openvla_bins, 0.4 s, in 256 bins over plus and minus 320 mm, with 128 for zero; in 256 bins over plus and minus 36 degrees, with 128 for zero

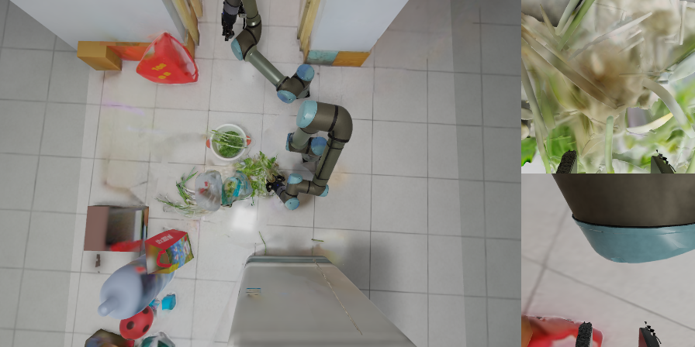R -206 -808 1172, -32 19 93, 37 93 -6, 32. L 68 34 1356, -36 -43 83, -80 60 -4, 50. Camera 1446, 0 -7 -100

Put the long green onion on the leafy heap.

128 128 128 128 128 128 93 128 132 124 128 128 121 142
